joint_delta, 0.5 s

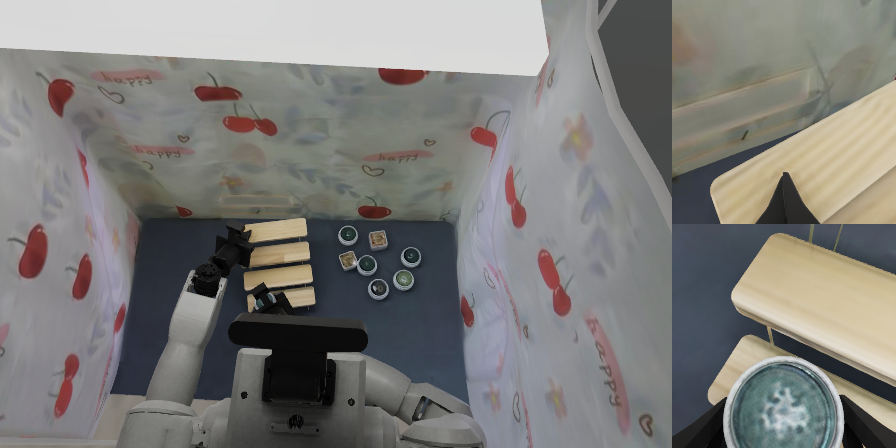R joints -9 -19 65 102 -40 -37 -34, 384 165 88, 56 44 -70, 62 -79 0, 64. L joints -13 20 -3 -114 13 37 12, 546 216 218, 82 -31 -48, -35 -94 0, 0. Camera 15 -48 1486, 41 1 -91, 6 -100 1

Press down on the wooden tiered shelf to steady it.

R485500515495487511491515 L502506495503508508488500
